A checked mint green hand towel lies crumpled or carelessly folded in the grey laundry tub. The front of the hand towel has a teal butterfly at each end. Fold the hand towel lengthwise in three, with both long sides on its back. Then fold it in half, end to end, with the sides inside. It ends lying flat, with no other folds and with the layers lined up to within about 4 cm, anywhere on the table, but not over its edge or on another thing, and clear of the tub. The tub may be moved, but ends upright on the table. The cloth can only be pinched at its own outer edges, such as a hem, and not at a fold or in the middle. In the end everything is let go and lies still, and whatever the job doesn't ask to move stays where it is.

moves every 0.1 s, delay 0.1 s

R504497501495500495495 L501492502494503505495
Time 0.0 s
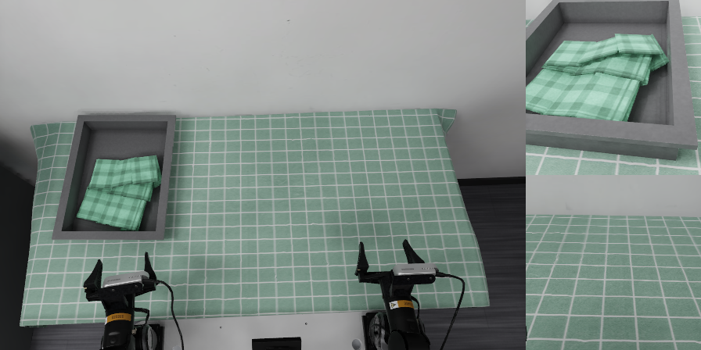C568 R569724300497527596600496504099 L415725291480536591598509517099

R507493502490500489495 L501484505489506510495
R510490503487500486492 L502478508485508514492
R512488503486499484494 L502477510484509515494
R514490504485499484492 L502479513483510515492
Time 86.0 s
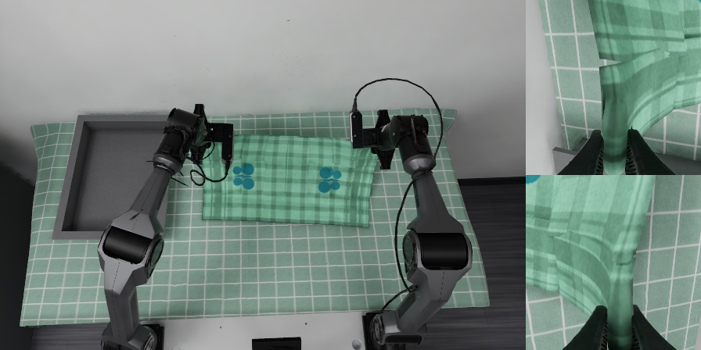C568 R572719367499592538497462592012 L459716368501591541497541409011

R516419502518500499490 L503429499520497500490
R516419501519500499490 L503427500521496500490
R516419500519500499490 L503424500522496499490
R516418500519500499490 L502423500522496499490
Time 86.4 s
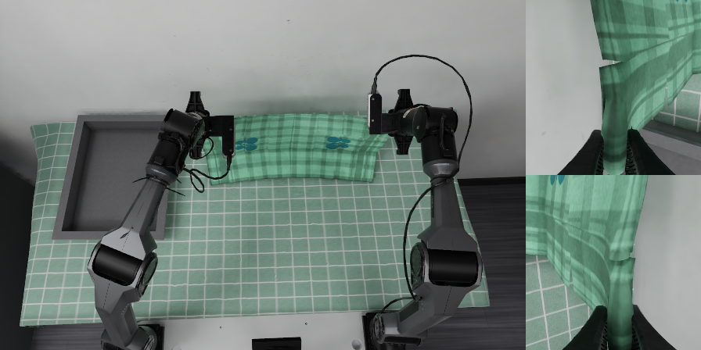C568 R576696371498583555497445583012 L461695368499581559499559419011

R515418499519500499490 L501424499522496499490
R510441496513500500490 L500446499516497500490
R506463493507500500490 L498470498509498500490
R503480491503500499490 L497486499504498500490
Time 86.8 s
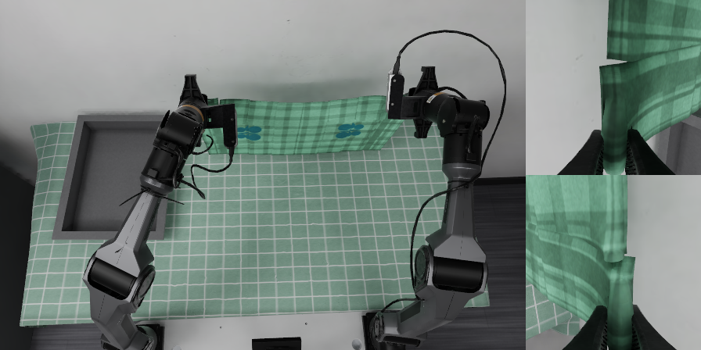C568 R580679373497574567497433574012 L462678368497569572501572431011

R502485491 L498492500
R502486491 L498492500
R502486492 L498492500
R502487493 L499493500
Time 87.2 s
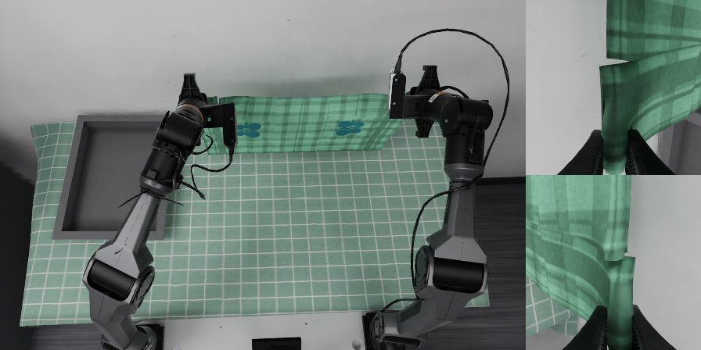C568 R579678372497574567497433574012 L462677369497569573501573431011

R502490495 L499495499
R502494497 L499498499
R502498499
hold
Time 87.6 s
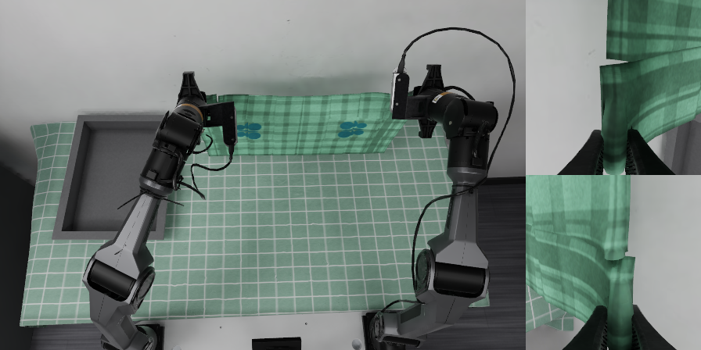C568 R580676371497573568497432573012 L462675369496568574502574432011

hold
hold
hold
hold
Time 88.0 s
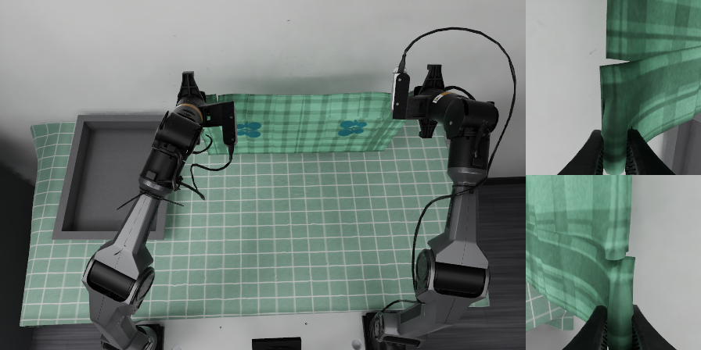C568 R580676371497573568497432573012 L462675368496567574502574433011

hold
hold
hold
hold
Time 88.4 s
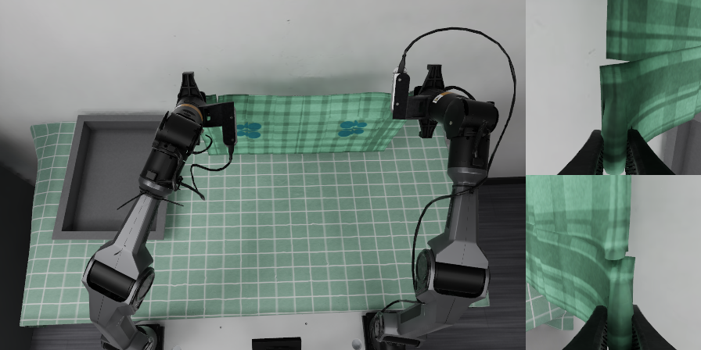C568 R580676371497573568497432573012 L462676368496568573502574432011

hold
hold
hold
hold
hold
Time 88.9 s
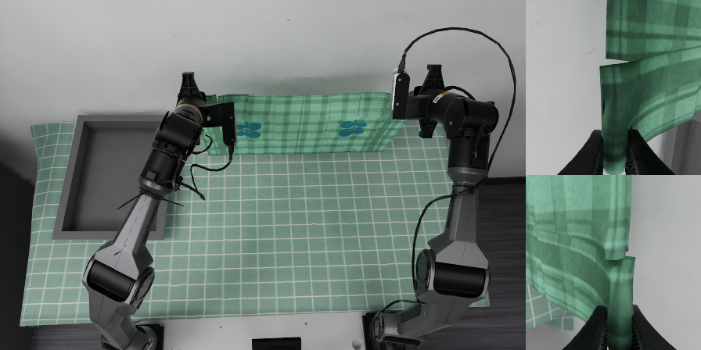C568 R580676371497573568497432573012 L462676368496568573502574432011

hold
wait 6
R499511490497501501490 L500511490496500500490
R499523480494501501490 L500523480491500501490
R499532473492500500490 L501531473488501500490
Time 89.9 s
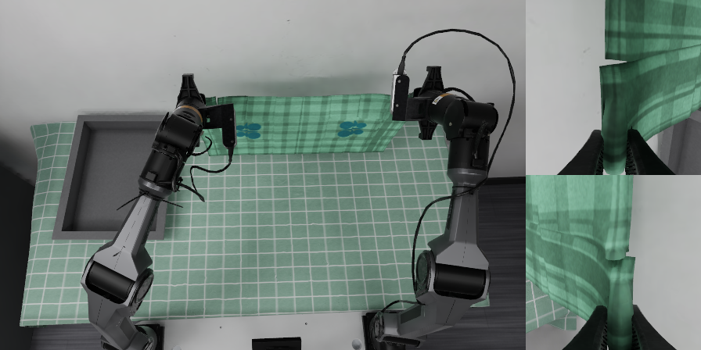C568 R580679368497575566497434575012 L461679366495570571501571430011

R500522482495500500490 L503523480491501500490
R500520480495500500490 L504521477492501499490
R500521475495500500490 L504523472491500498490
R499525469494500500490 L504527467490500498490
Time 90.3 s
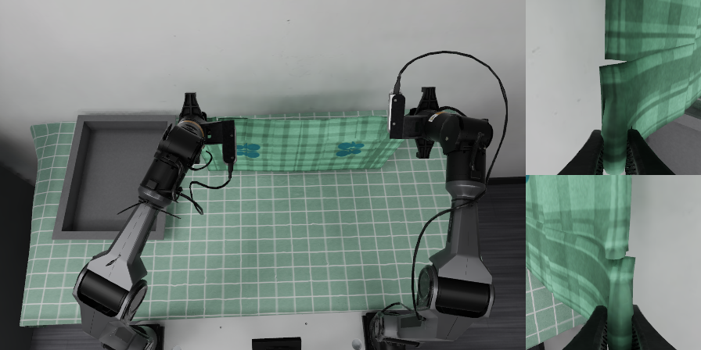C568 R580687360497581559498441581012 L461687357495577563500563422011

R499518479496500499490 L504519477493500498490
R499518479496500499490 L505519476492501498490
R499522475495500500490 L506522473491501498490
R498527468493500500490 L506527467490501499490
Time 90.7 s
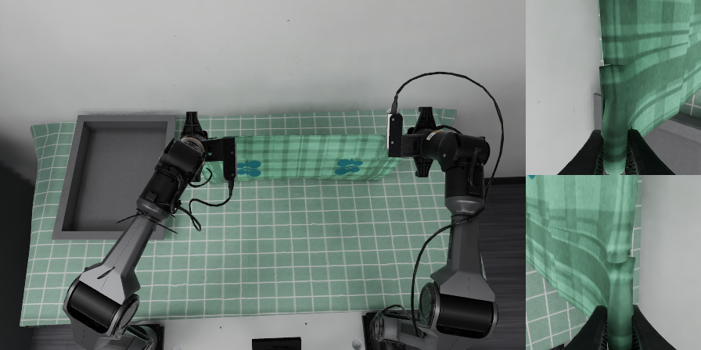C568 R580694351497584554497446584012 L461693349495583556501556417011

R498520478495500500490 L505521475492500499490
R498520478494500500490 L505522475492500499490
R498524475493500500490 L505524472491500498490
R498529469491500500490 L505529467490500498490
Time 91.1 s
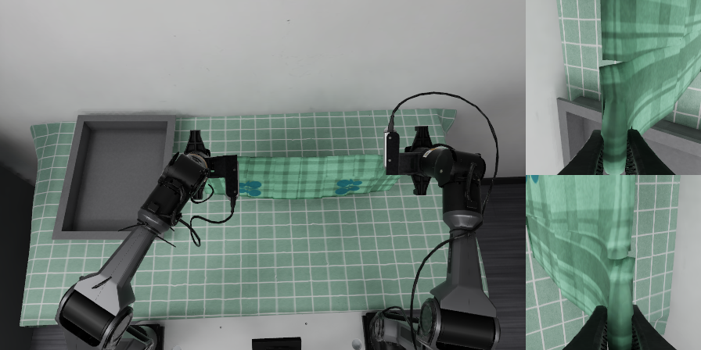C568 R579701342497588547497453588012 L462701339495587548501548412011

R498522478493500500490 L505521476492500498490
R498523477492500500490 L506522477492500498490
R497526473491500500490 L506524475491500498490
R497532467488500500490 L507530469489500499490
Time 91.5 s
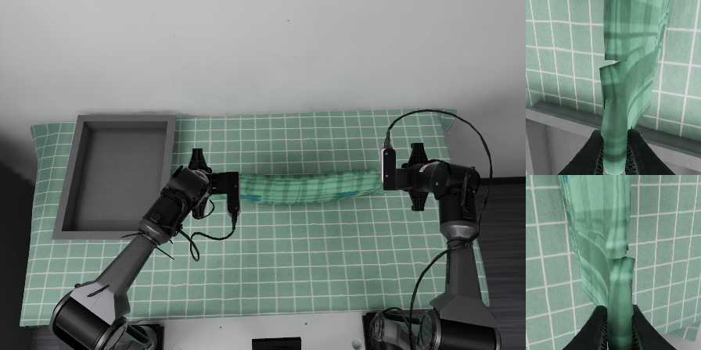C568 R579708334498592539497461592012 L463709330495592539502540408011

R497524476491500500490 L507522478492500498490
R497525475490500500490 L507522477491500498490
R496528471488500500490 L507525474489501498490
R495533466485500501490 L507530469487501498490
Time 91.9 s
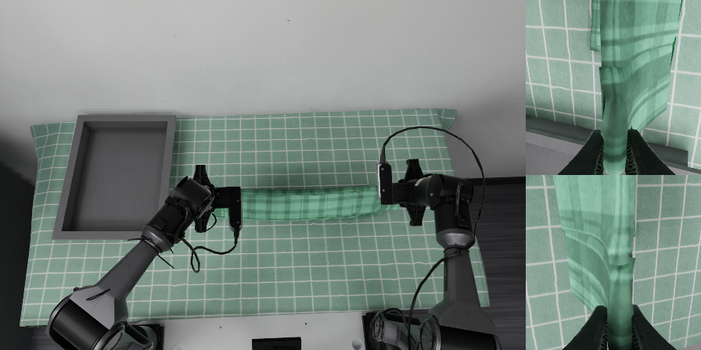C568 R580716326499595530497470595012 L464716322495595530502530405011

R495525474488500501490 L506523477490501498490
R494526474488500501490 L507524478489500498490
R494530473487500501490 L508528477488500498490
R494532472486500500490 L508530476488501498490
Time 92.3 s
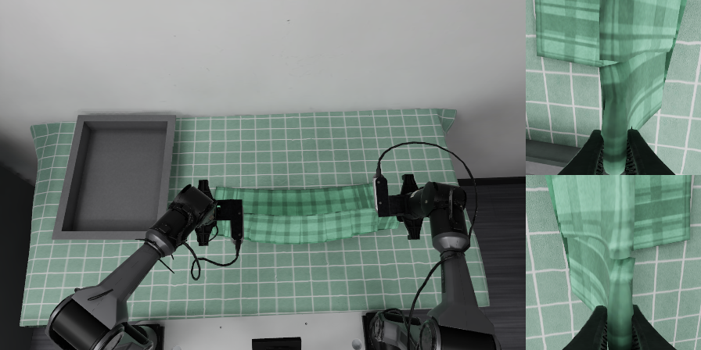C568 R579724318499598518497482598012 L464724314496598518503518402011

R493536486487500500490 L509537489488501499490
R492541500488500500490 L511541504489501499490
R493532504492501501490 L509530508493501499490
R494529514496501501490 L508527517496500498490
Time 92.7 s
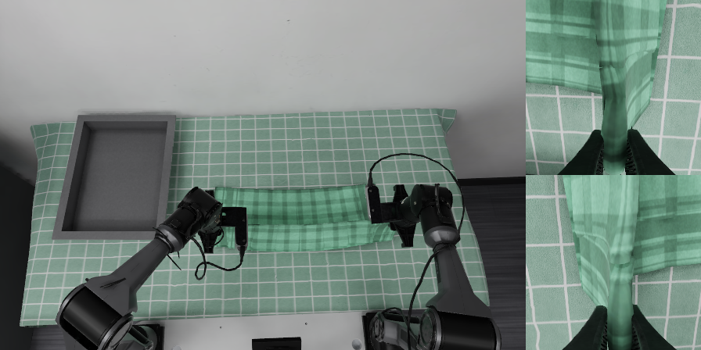C568 R578734315500600506497494600012 L466735312496600506503506400011

R494528522 L508525526
R493531528497500500490 L509528532498501498490
R493532528 L508531530
R494531523 L508530525
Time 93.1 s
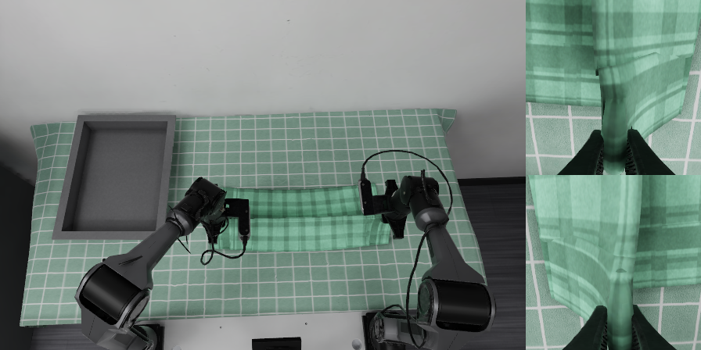C568 R576743323499600504497496600012 L467743320496600504503504400011

R495528517 L507528520
R496522512 L506521514
R496519509 L506518511
R496517506 L505516509
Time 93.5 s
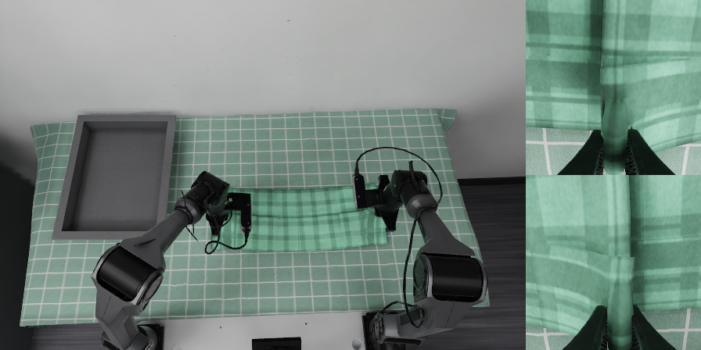C568 R576750328500600504497496600012 L468751324496600504502504400011

R496516505 L505516507
R496515503 L504514506
R496514502 L504513506
R496513502 L504513505
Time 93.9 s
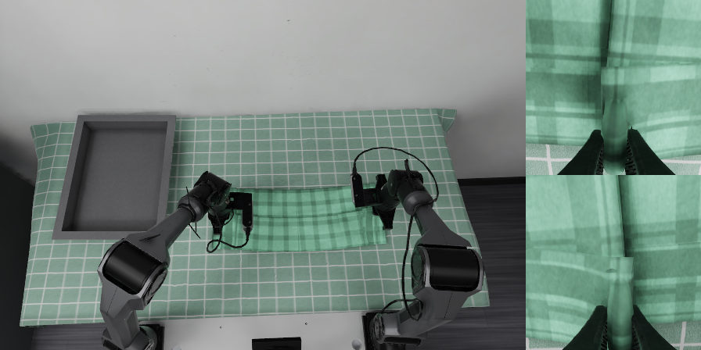C568 R575754330500600504497496600012 L468755326497600504502504400011

R496513501 L504513505
R496513501 L504512505
R497511500498500500525 L503509504499499498525
R497508499498500500525 L503506504499499498525
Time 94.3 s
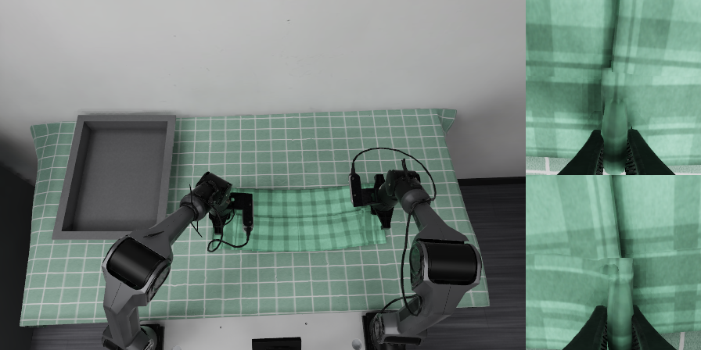C568 R575757330500600504497496600025 L469757327497600504502504400025

R497505498499500500518 L503504503499499498517
R497504498 L503504503
R497504498 L503504502
R497505498 L503504501
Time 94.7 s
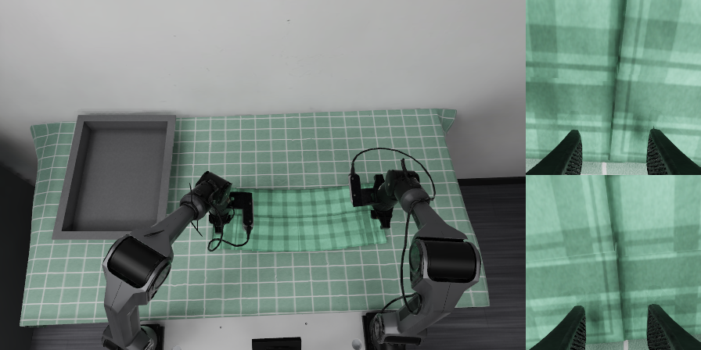C568 R575757331500600504497496600035 L469757327497600503503503400035

R497504497 L502503501
R498504497 L502502501
R499503497
R499502498
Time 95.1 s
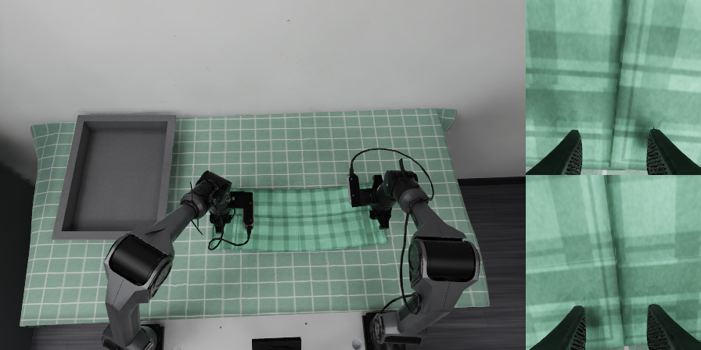C568 R574758330500600503497497600035 L469758327498600503503503400035

hold
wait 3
R499483505 L501483505501500500500
R497465511 L503465511
R492457521502500500500 L507458519503500501500
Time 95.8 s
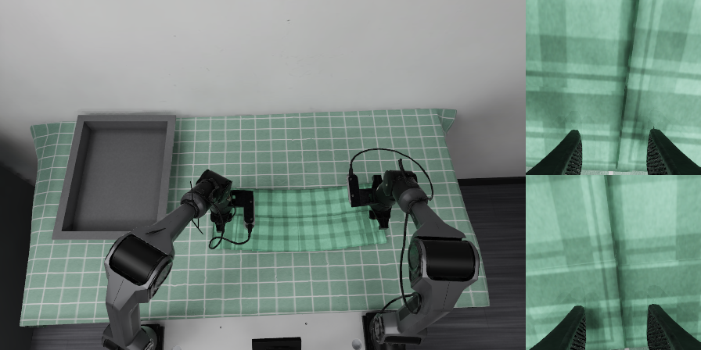C568 R574755332500600503497497600035 L471755330499600504503504400035

R488456527504500500500 L510457524504501501500
R487468525504500500500 L509470523504501502500
R489479520504500500500 L506484518503500503500
R492488515 L503495511502500503500
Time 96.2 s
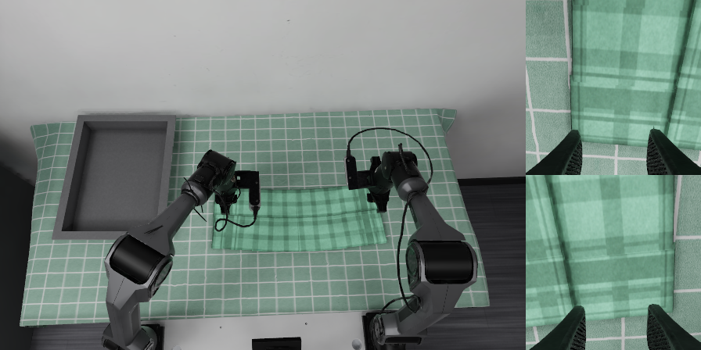C568 R570744341500600509497491600035 L475743339501599511503511401035

R494493511 L502498507501500503500
R495494509501500500500 L502497506
R496494507 L502497505501500502500
R496494507 L502497504
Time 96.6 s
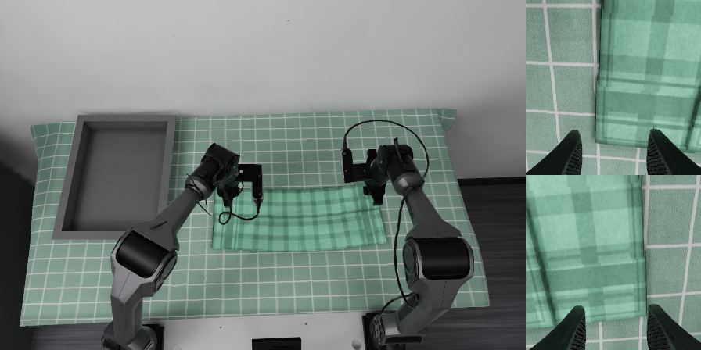C568 R568743344500599511497489599035 L476742343500599513503513401035

R496494508 L502497504
R496494508501500500500 L502497504501500503500
R497495505 L501498501
R498496502
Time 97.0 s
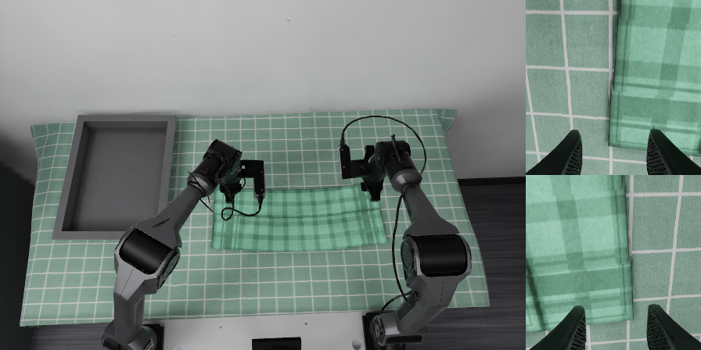C568 R566742346500599512497488599035 L477742346500599514503514401035

R499497501 L499500497
R500497501 L498500497
R500497501 L498500497
R500497501 L498499497
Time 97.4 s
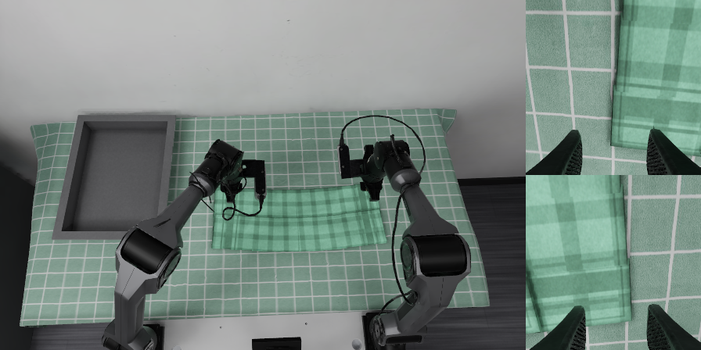C568 R566742347500599512497488599035 L477742345499599514503514401035

R500497501 L499500498
hold
hold
hold
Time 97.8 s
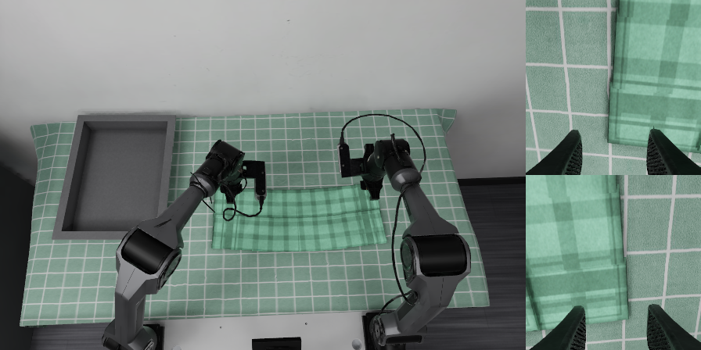C568 R566741347500599512497488599035 L477742345498599514503514401035

hold
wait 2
R493513501498498500500 L507512501498501500500
R486526502496496500500 L514525502496503500500
R482532503496495500500 L517532503494504500500
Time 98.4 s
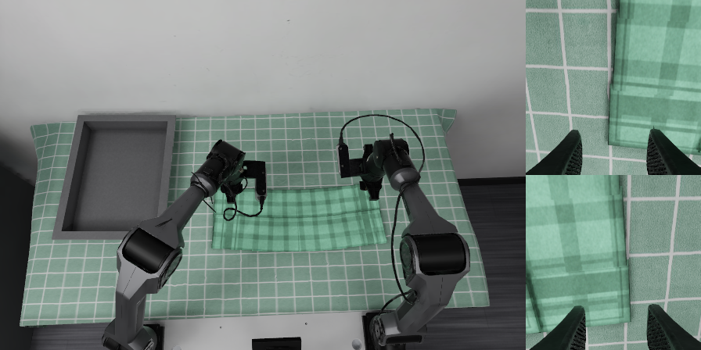C568 R564745346500600508495492600035 L478744345497599513502513401035

R487524504498496500500 L513525502495504500500
R490519505500497500500 L512520501496503499500
R492518505500497500500 L510517501497503498500
R492518505 L510517501497503498500
